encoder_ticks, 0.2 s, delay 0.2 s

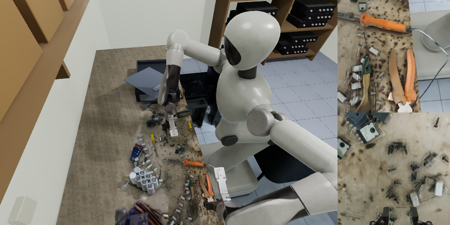R joints 110 17 -131 -99 73 46 25, 359 -57 58, 0 4 -100, 100 5 0, 28. L joints -22 111 53 -104 -33 -17 -61, 236 411 118, -1 -43 -90, -100 3 -1, 48. Camera 468 596 990, -11 -65 -75, -99 16 0
3301,2238,552,918,2880,2569,2336,28,1796,3306,2651,865,1674,1853,1358,48

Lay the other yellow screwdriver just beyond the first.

3267,2213,564,1058,2773,2525,2473,28,1796,3306,2651,865,1674,1853,1358,49
